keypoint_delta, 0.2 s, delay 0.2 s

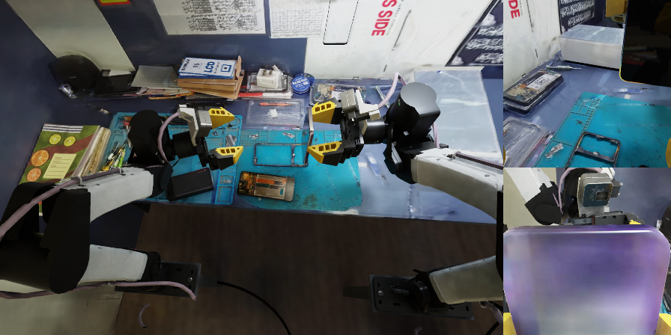R 77 506 291, -100 1 0, 0 2 100, 69. L -94 552 326, 96 8 26, 26 -2 -96, 82. Camera 739, -9 91 40, 100 9 0

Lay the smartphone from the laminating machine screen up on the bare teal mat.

R500500500500500510500500490 L596515496480460418537461448
